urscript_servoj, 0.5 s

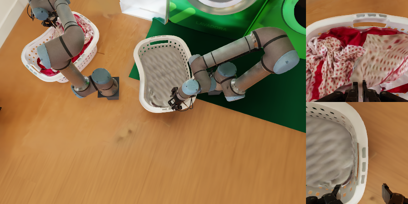R joints 193 -105 129 -127 -94 6, -201 -49 369, 2 25 -97, -99 -12 -5, 73. L joints 116 -86 100 -103 -90 -22, 400 762 416, 0 0 -100, -75 67 0, 9. Camera -596 58 1703, 29 2 -96, -4 -100 -3
servoj([3.3671, -1.8351, 2.2498, -2.2229, -1.6472, 0.1007]) # right
rq_move(42) # right
servoj([2.0182, -1.5042, 1.7386, -1.7961, -1.5669, -0.3829]) # left
rq_move(228) # left

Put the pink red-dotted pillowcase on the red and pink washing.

rq_move(40) # right
servoj([1.8339, -1.3645, 1.8704, -2.0640, -1.5714, -0.5657]) # left
rq_move(255) # left
